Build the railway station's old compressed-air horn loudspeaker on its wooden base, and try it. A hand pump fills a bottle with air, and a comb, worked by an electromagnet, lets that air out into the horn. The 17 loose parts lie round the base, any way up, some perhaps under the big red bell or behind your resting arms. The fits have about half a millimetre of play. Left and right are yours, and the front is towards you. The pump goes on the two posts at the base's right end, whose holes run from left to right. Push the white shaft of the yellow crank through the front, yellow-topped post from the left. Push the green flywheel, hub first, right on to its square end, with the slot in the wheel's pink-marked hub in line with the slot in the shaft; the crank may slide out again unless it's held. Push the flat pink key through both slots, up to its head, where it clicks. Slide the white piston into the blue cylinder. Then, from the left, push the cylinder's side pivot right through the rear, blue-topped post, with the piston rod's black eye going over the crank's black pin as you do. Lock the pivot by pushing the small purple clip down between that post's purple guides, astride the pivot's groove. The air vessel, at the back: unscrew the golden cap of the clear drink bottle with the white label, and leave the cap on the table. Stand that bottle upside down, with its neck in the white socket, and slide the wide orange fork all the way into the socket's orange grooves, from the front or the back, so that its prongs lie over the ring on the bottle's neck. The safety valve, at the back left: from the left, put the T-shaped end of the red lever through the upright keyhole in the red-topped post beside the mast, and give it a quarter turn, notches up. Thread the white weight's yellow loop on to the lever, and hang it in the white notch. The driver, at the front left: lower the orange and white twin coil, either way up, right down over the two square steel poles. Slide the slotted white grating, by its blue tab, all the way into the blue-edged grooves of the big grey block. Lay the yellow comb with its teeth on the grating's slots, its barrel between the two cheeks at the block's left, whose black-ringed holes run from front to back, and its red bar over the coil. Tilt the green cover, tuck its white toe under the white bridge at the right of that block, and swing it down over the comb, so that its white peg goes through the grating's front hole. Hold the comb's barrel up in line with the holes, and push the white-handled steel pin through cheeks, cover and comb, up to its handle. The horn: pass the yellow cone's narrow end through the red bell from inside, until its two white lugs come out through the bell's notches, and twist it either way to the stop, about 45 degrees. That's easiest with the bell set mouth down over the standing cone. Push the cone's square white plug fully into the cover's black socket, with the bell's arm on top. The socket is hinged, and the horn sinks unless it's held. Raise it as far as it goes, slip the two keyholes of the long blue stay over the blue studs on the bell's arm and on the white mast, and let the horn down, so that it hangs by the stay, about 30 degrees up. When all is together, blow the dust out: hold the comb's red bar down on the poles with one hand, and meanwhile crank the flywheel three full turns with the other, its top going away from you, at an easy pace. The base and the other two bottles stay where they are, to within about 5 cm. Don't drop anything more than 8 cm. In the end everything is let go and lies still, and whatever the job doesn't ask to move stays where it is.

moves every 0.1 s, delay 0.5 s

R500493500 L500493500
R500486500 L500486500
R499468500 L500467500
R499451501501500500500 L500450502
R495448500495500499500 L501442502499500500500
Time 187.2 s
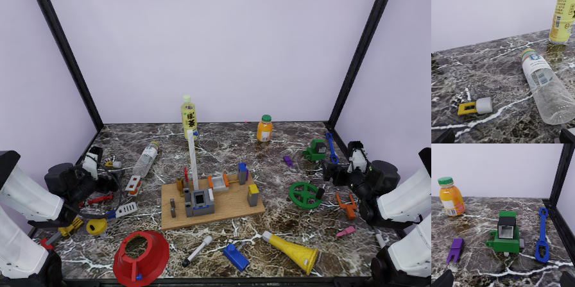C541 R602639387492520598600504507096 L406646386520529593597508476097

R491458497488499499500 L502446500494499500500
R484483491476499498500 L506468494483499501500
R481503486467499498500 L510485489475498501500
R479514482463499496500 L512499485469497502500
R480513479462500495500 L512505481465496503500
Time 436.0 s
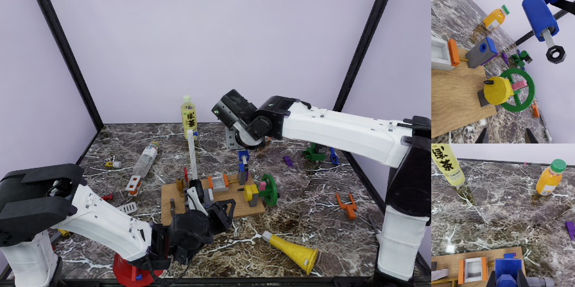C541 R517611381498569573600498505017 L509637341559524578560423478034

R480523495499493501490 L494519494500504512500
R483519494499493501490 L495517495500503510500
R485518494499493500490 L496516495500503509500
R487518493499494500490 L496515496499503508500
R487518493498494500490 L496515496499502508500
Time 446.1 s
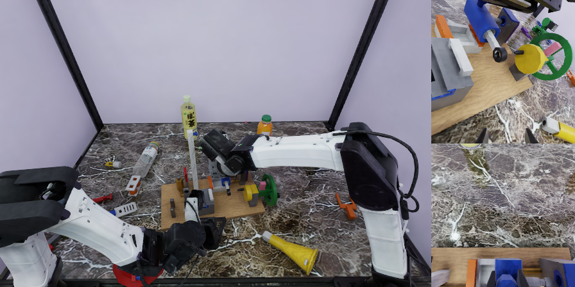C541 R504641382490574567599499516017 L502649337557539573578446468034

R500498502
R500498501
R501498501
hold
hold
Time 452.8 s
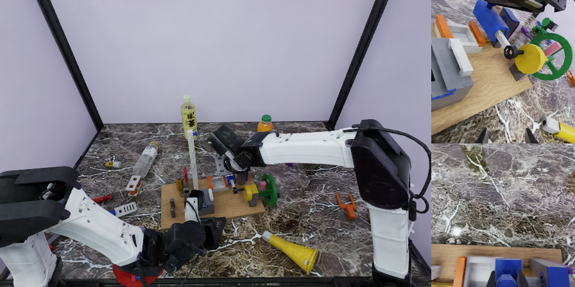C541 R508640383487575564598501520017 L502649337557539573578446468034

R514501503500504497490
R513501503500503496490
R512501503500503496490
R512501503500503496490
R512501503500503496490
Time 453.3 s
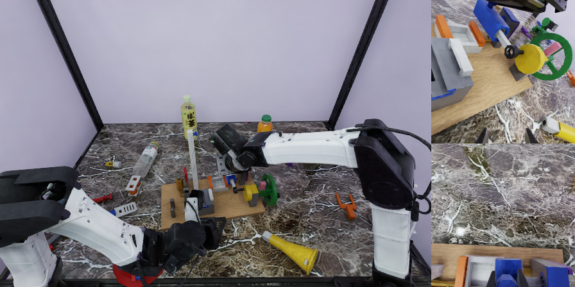C541 R509640383484575564598503520017 L502649337557539573578446468034

R511501503500503496490
R509501502501503497490
R508501502501502497490
R508501502501502497490
R508501501501502497490
R508501501501502497490
R508501501501502497490
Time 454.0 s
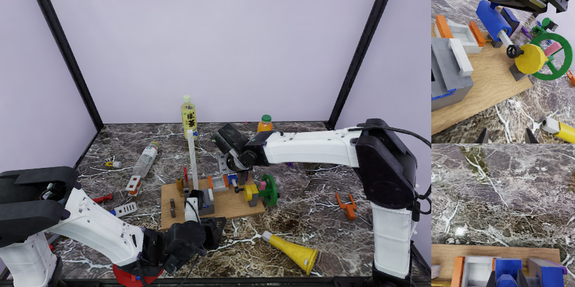C541 R510640383485576563598503519017 L502649337557539573578446468034

R508501501501502497490
R507501502501502497490
R506501502501502497490
R506501502501502497490
R506501502501502497490
R506501502501501497490
R506501502500501497490
R506501501500501497490
R506501501500501497490
R506501501500501497490
R505501501500501497490
R505501501500501497490
R505501501500501497490
R505502501500501496490
R505502502500502496490
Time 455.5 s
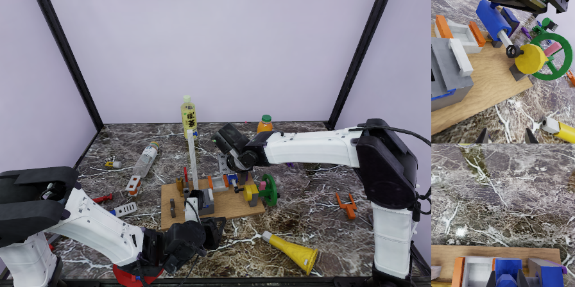C541 R510640383485576564598504518017 L502649337557539573578446468034

R505502502500502496490
R504501501500501496490
R502500499500501496490
R502501499500500496490
R502501498500500497490
R500501500
R495501502499499501490
R495500502
R494500502
R494500502
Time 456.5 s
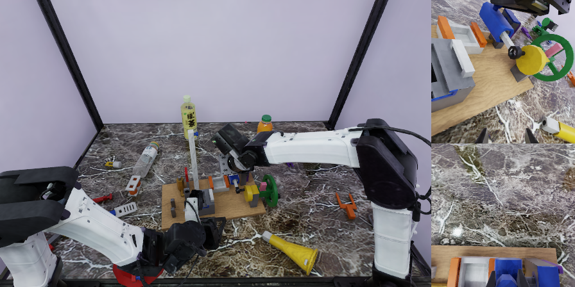C541 R512640383489576564599501516017 L502649337557539573578446468034

R494500502
R494500502
R494499502
R494499502
R494499502
R493499502
R493499502
R494499502
R494499502
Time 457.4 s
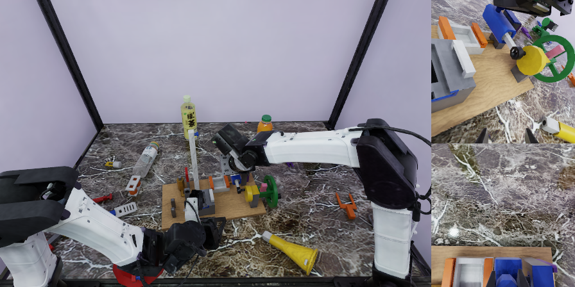C541 R513641383491576564599499515017 L502649337557539573578446468034

R494499502501498502490
R494499502501498502490
R494500502501498502490
R495500502
R496500501
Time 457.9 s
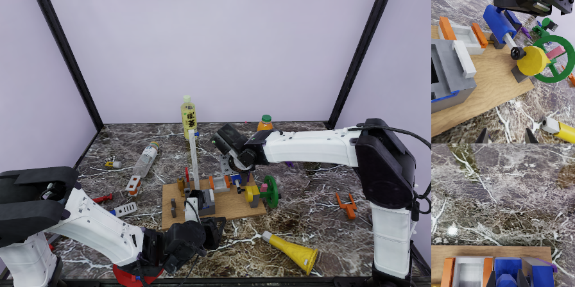C541 R513641383492577563599498515017 L502649337557539573578446468034

R498499502501499503490
R501499502500500503490
R504499502500501503490
R506499502500502503490
R508499502500502503490
R510499502500503503490
R511499502500503503490
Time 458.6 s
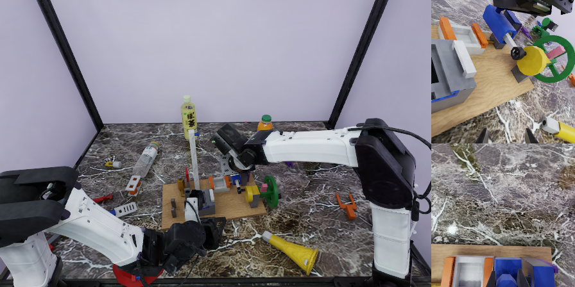C541 R513641383491577563599498517017 L502649337557539573578446468034

R512499502500503503490
R512499502500503503490
R512499502500503503490
R511499502500503502490
R511500502500503502490
R511500502500503502490
R511500502500503501490
R510500502499503500490
R510500501499503499490
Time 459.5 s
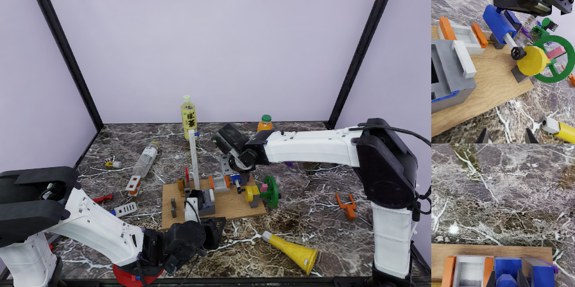C541 R513641383490577563599499517017 L502649337557539573578446468034

R510501501499503499490
R510500501499503499490
R510501501499503499490
R510501501499503499490
R510501502499503499490
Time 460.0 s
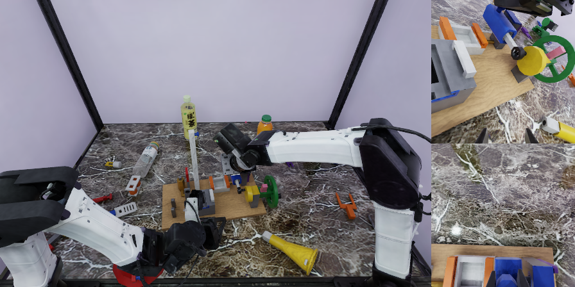C541 R513640383488577563599501517017 L502649337557539573578446468034

R510501501499503499490
R510501502499503499490
R508500500
R505499498500502500490
R504498497
R502497497
R503498496500501500490
R503499494
R503501494499501499490
R503503495
R504503497
R505504500499502499490
R504503501
R504502502
R504500502
R505499501500502500490
R504498499
R502497497
R502499497499501499490
R502501497
R502501497
R502501497
R502501497
R502501497
R502501497
R502501497
R502501497
R502501497
R502501498
R502501498
R502500498
R502500498
R502500498
R502500498
R502500498
R501500498
R501500498
R501500498
R501500498
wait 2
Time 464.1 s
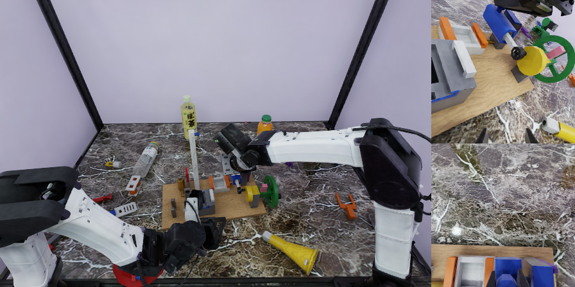C541 R513640383488577563599502517017 L502649337557539573578446468034

R502500500500500499490
R504500502499501499490
R505501502
R506501503498502499490
R504501502499501500490
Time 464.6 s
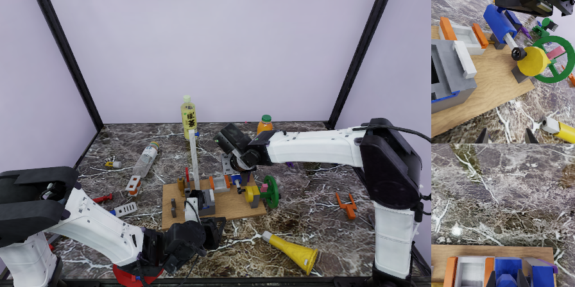C541 R514640383489577563599502516017 L502649337557539573578446468034

R503501501501501500490
R502501502
R501501502
R503501503
R504501504501500500490
R504501504
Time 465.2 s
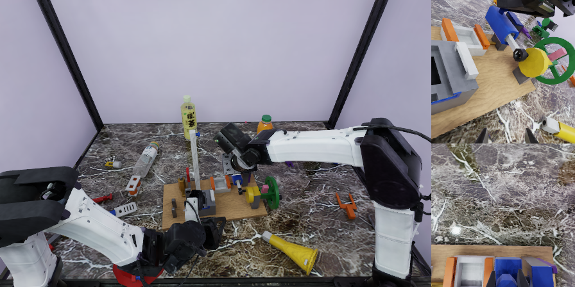C541 R514640382490578562599501514017 L502649337557539573578446468034

R503501504
R503501504
R503501504
R503501504
R503501504
R502501504
R503501503
R503502503
R503502503
R503502503
R503502503
R503502503
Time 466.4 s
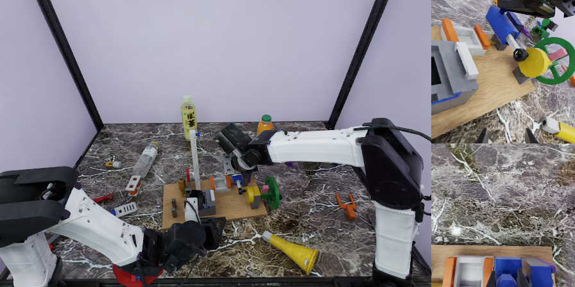C541 R515640382490577563599502514017 L502649337557539573578446468034

R504500502
R505499501
R506497500
R507496500
R505497498
R503498495500499500490
R502500496
R501502497499499499490
R501502500
R502503503499501499490
R501502504
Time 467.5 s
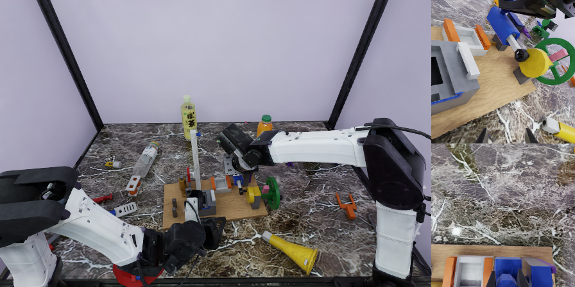C541 R515640382490577563599502514017 L502649337557539573578446468034

R501501506
R501499505
R501497505500501500490
R500496502
R499495500500500501490
R499497500
R499500500499500500490
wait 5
R501500502
R502500503498501499490
R504500503
R505500503497501498490
R504500504498501498490
R499501502498500499490
R497500502
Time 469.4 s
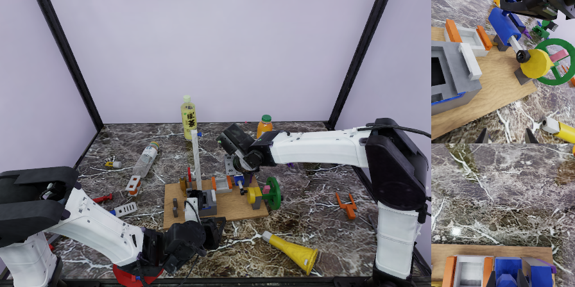C541 R516640382490577563599502514017 L502649337557539573578446468034

R495500501501499500490
R493499501504499501490
R493499501506499501490
R493499501506499501490
R494500500506499501490
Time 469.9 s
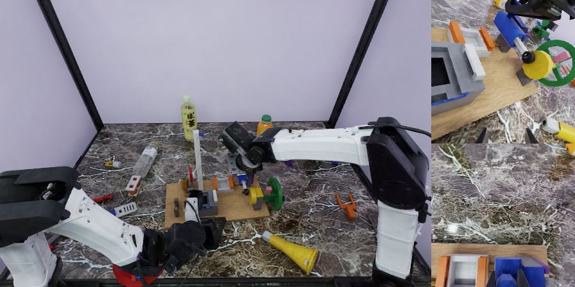C541 R519641382493580560599499512017 L502649337557539573578446468034

R495500502505499501490
R496500503503499500490
R496500503
R496500503
R496500503
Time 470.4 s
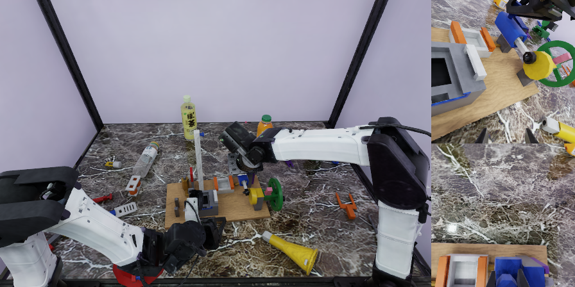C541 R520641382494580560599499512017 L502649337557539573578446468034

R496500503
R496500503
R496500503
R496500503
R496500503
R496500503
R497500503
R497500503
R497500503
R497500503
R497500503
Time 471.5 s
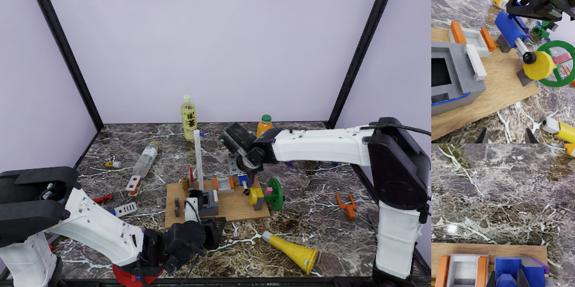C541 R520641382493579561599499512017 L502649337557539573578446468034

R497500503
R497500503
R497500503
R497500503
R497499501
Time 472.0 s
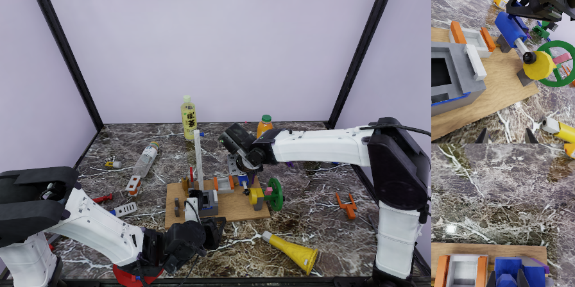C541 R519641382494579561599498513017 L502649337557539573578446468034

R496499499500499501490
R496499499500499501516
R496499499500499501516
R496499499499500502514
R492507488493497504500
R490512482489496504500
R490513480488495504500
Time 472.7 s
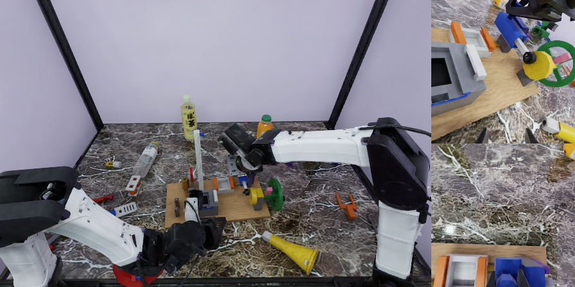C541 R519641382495578562599497513018 L502649337557539573578446468034

R490514480487495504500
R490514480488495504500
R491511480488495504500
R492508480490495503500
R493499478492496503500
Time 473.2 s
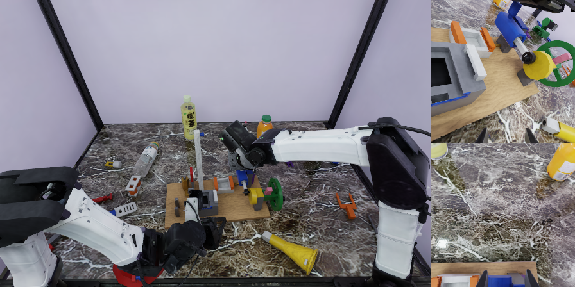C541 R521637387499571570599493508032 L502649337557539573578446468034

R493490476493496503500
R494484475494496503500
R495477477496496504500
R495478483497497506500
R494482488498497506500
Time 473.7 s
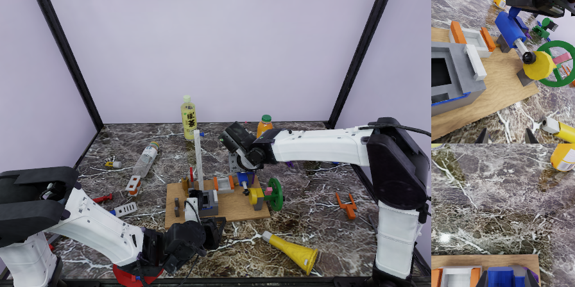C541 R521639384498575566599495509032 L502649337557539573578446468034

R494488491498497505500
R493492492498497505500
R493492493498497505500
R492492493498497505500
R493493494498497505500
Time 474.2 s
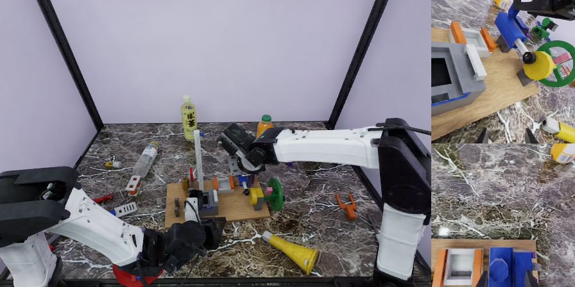C541 R521636379499577564599493510032 L502649337557539573578446468034

R494495495498498504500
R496497497498498503500
R498500499
hold
hold
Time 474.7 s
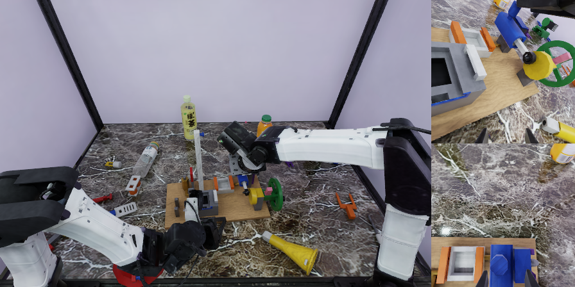C541 R521635378497577563599495511032 L502649337557539573578446468034

hold
hold
R504494503500500499512 L495495501499500501500
R507488505499500499512 L489491502498500502500
R516474510497500499508 L476480505497501505500
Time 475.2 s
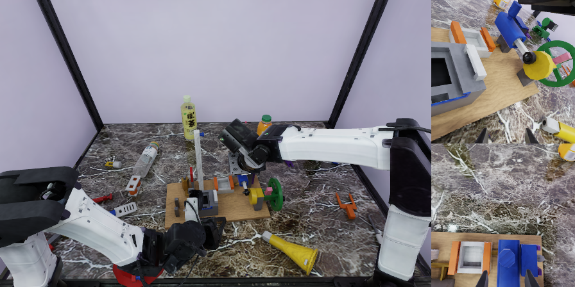C541 R520634376493578562599499513032 L502649337557539573578446468034

R526463515495500498500 L464469506495502507500
R535464519493500498500 L457467509494502510500
R539471518491498497500 L455473509493502512500
R538485513489497495500 L458487505493504515500
R539498512487496494500 L458494502492505518500
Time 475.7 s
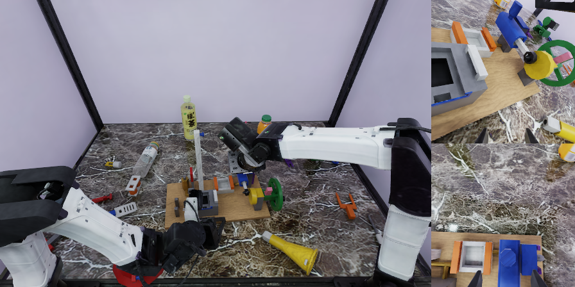C541 R519632377493579561599499513043 L501648337556540572579447468034

R540505514487495495500 L459493502492505518500
R540510516486495495500 L461488502492505516500
R540513518486495495500 L463481503493504514500
R538513519486495496500 L463479503493505514500
R535518519485494496500 L462480502493505514500
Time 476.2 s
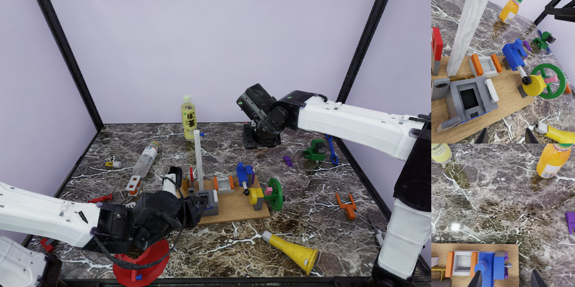C541 R531617385493582557599502511043 L488631341555544571580447471034

R536525519484494495500 L460481502492505514500
R536527519483494496500 L459483501492505514500
R534526516484494496500 L461486500492506514500
R530533513485495497500 L458490500491506514500
R526541510486495497500 L456494500491507514500
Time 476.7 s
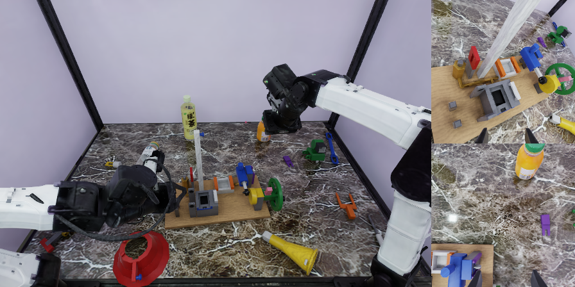C541 R547613394493587549599501511043 L474622343549555567586456473034

R521545508487495498500 L457497499491507513500
R516553508489496498500 L457499498491507513500
R514559507490496499500 L458500498491508513500
R512563507492497499500 L457501499491508512500
R511564510493497499500 L456501499491508512500
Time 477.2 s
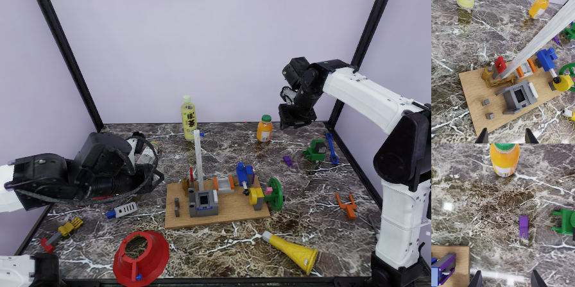C541 R561616402495593538599500512043 L459614347542565563590465475034

R511563513495498500500 L457500497491509511500
R510560514495498500500 L461499497491510510500
R508554512496498500500 L466499496491510509500
R505546510497498500500 L473501496492510508500
R503540506497498501500 L479501495493510506500
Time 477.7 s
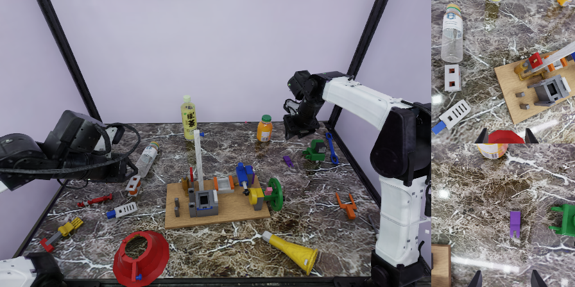C541 R567630403496596528599499515043 L441613351532576557595477479034

R503535505497499501500 L484501495493509505500
R503533504497499501500 L488500496494508503500
R504533502496499500500 L493499496495507502500
R504532499495499500500 L494499497496506501500
R503530498495499500500 L495499497497505500500
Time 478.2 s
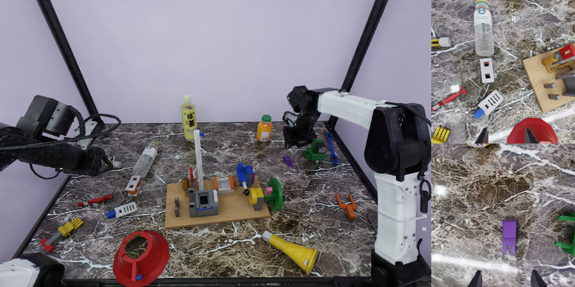C541 R570643407497597526599499516043 L425611353523582552597487478034

R503530498495500500500 L494497498497504500500
R503530498495500500500 L494497498497503500500
R503530498495500500500 L495498498497503499500
R504529497495500500500 L498498498498503499500
R504527496495500500500 L501498497498503498500
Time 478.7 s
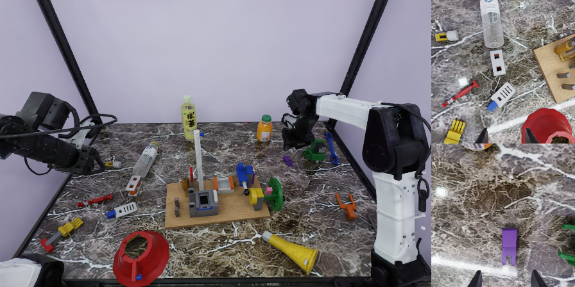C541 R570647409496596527599500516043 L419613354520587545596491474034

R504526496495500500500 L503498497498503498500
R504525496495500500500 L504498497498503497500
R504525496495500500500 L504498498498502497500
R504523495495500499500 L504498498498502497500
R502515497496499500500 L503498498498501498500
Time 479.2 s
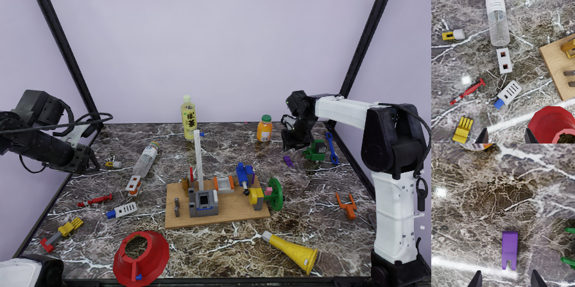C541 R570648410496596527599500517043 L416612354518588544596493474034

R500504499 L502498498
R499497501
R499496502
R499495502
R499496502
